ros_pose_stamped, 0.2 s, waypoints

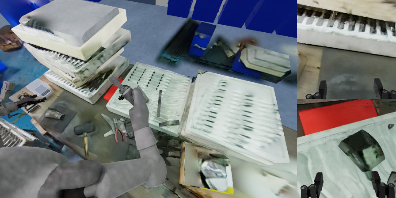R 522 -236 178, 59 35 -73, 70 -67 24, 71. L 466 319 201, 79 -23 -57, -27 -96 2, 71. Camera 30 -406 888, 53 0 -85, 1 -100 1
right_pose: {position: {x: 0.5221, y: -0.2359, z: 0.1781}, orientation: {x: -0.836, y: -0.405, z: -0.369, w: 0.033}}
right_gripper: {position: 0.0706}
left_pose: {position: {x: 0.4656, y: 0.3194, z: 0.2009}, orientation: {x: 0.877, y: -0.117, z: 0.460, w: 0.071}}
left_gripper: {position: 0.0706}

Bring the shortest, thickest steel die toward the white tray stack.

right_pose: {position: {x: 0.5723, y: -0.2605, z: 0.1831}, orientation: {x: -0.782, y: -0.592, z: -0.196, w: -0.008}}
